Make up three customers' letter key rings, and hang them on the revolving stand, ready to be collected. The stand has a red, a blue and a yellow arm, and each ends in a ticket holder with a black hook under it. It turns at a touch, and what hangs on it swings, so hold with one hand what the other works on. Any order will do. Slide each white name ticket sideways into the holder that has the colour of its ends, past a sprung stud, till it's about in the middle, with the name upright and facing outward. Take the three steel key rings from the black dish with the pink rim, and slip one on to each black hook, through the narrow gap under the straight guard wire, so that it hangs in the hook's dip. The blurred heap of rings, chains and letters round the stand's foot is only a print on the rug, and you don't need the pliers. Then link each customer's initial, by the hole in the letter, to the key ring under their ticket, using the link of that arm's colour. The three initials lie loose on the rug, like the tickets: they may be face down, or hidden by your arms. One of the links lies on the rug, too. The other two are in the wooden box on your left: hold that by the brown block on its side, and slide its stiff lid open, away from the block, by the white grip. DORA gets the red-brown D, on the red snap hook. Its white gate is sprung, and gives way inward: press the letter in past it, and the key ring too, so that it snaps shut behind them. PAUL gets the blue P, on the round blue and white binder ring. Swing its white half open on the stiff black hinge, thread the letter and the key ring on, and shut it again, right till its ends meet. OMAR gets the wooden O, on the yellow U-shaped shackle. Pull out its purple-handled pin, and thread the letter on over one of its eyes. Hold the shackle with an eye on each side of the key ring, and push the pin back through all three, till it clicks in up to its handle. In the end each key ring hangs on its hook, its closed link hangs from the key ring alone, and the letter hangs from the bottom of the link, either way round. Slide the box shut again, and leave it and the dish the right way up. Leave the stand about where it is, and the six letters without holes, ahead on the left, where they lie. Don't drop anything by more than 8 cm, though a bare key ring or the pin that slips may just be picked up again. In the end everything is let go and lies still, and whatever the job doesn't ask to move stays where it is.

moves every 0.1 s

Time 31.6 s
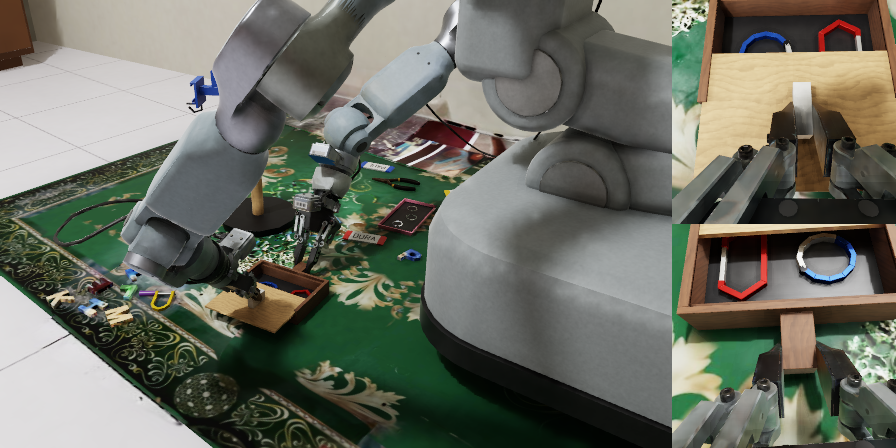C528 R483673513467576444414499550022e578566585 L465666484532577555586500450012e490542411

L493500490
L494500491
L494500491
L493500490
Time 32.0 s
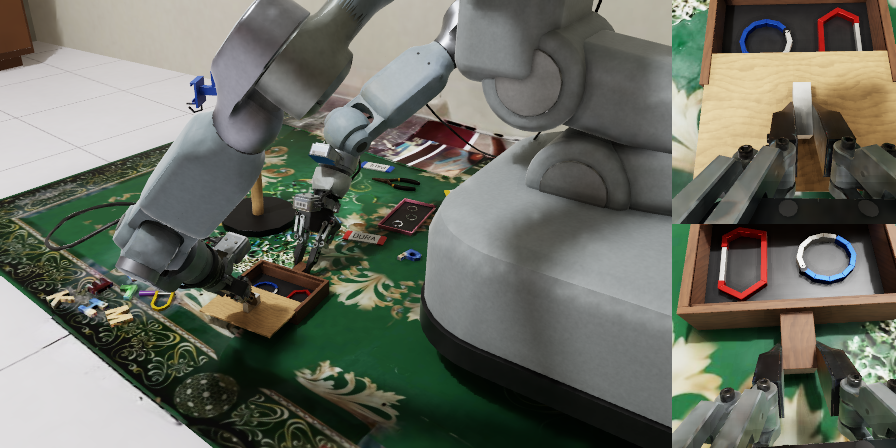C528 R483673513467576444414499550022e578566585 L464666481532577555586500450012e490541411

L494500491
L494500491
L494500491
L495500493
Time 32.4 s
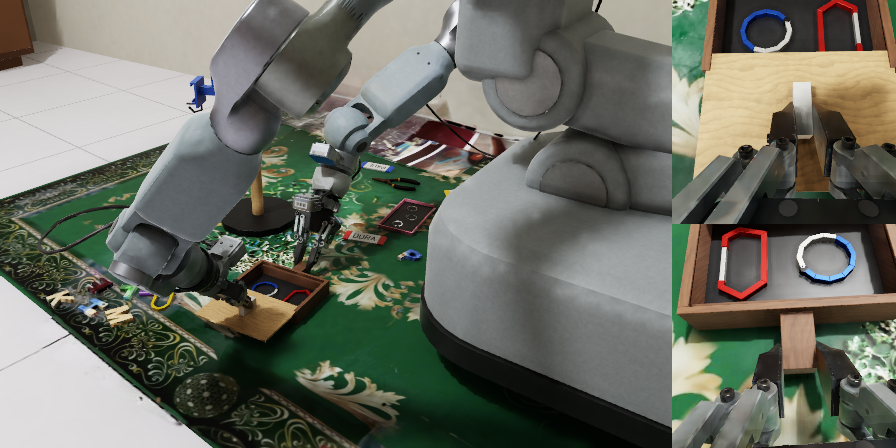C528 R483673513467576444414499550022e578566585 L462666479532577555586500450012e490541411

L497500496
L498500498
L498500498
L498500498
L498500498
L498500498
L498500499
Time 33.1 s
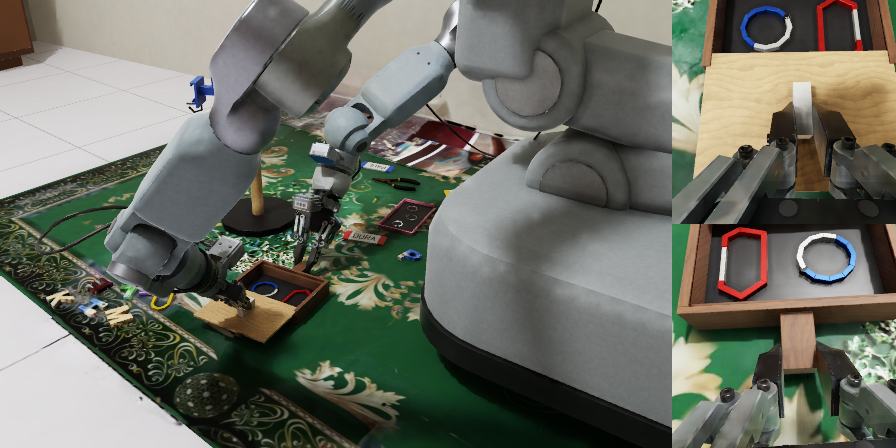C528 R483673513467576444414499550022e578566585 L462666478532577555586500450012e490541411

hold
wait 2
R500500500500500500527 L499500500500500500529
R500500500500500500527 L499500500500500500529
R500500500500500500523 L500500500500500500524
